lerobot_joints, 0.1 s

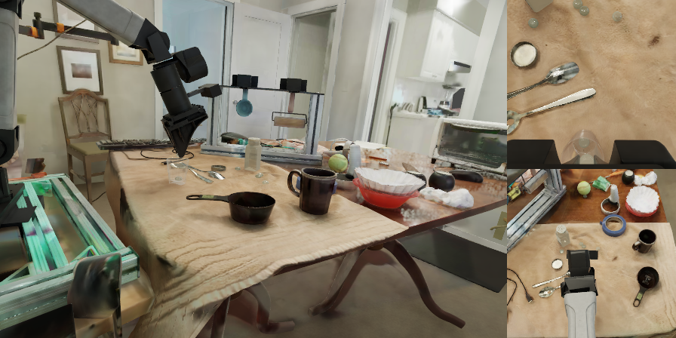R joints 6 97 72 -41 2 6, 358 36 87, 42 1 -91, 0 -100 -1, 14. Camera 204 -655 232, 45 86 -25, 89 -45 8
{"j1.pos": 6.1, "j2.pos": 96.8, "j3.pos": 72.1, "j4.pos": -40.8, "j5.pos": 2.2, "j6.pos": 5.5, "grip.pos": 19}

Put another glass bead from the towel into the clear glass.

{"j1.pos": 6.6, "j2.pos": 97.3, "j3.pos": 72.5, "j4.pos": -41.6, "j5.pos": 2.4, "j6.pos": 5.5, "grip.pos": 11}
